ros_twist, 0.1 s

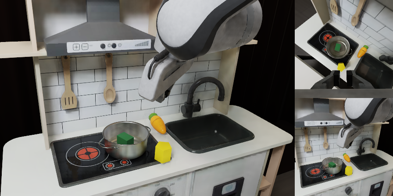R 369 86 175, 24 4 -97, 58 -80 11, 12. Camera -114 359 399, 83 -40 -39, -42 -91 5

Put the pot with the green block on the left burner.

twist: {linear: {x: -0.020, y: 0.048, z: -0.085}, angular: {x: -0.11, y: 0.01, z: 0.33}}
gripper: {position: 0.024}
